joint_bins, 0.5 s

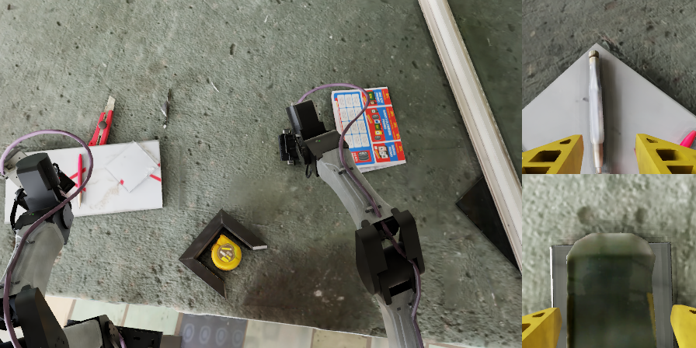R joints 29 139 113 -39 8 13, 509 -56 22, 44 8 -89, 24 -97 3, 72. L joints 23 83 41 -3 -22 -24, 317 515 101, 45 61 -65, 82 -56 4, 34. Camera 59 -7 1053, 33 4 -94, 13 -99 0

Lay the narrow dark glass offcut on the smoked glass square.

129 127 175 80 128 128 195 128 128 128 128 128 128 97
